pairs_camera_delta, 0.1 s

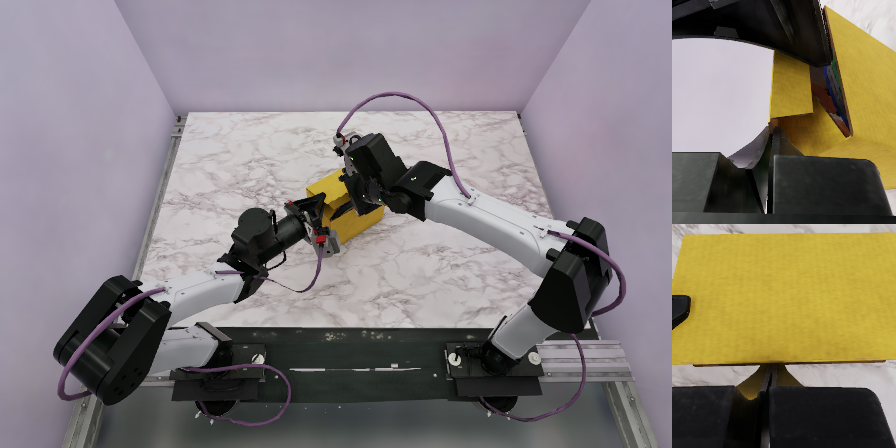R 43 -55 783, -37 -15 92, 84 -48 26, 0. L -29 -56 769, 78 -52 33, 27 77 58, 2. Camera 848, 0 -48 -88

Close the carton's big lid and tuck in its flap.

R: position x=+0 y=-2 z=+0 rotation rx=+0.6 ry=-0.3 rz=+0.4 | L: position x=+2 y=+8 z=+5 rotation rx=+5.4 ry=-2.9 rz=+1.8 grip=-2
